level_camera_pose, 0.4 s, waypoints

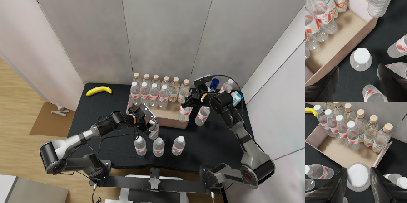R 178 693 449, -30 77 56, 90 3 44, 32. L -32 802 381, 49 79 37, 60 1 -80, 61. Camera 1057, 0 85 53, 100 0 0
R545673362470577556590503544032 L492700345549579537560501420061

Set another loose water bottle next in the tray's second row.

R537694399470568567592504538000 L493700345549579537559501419062
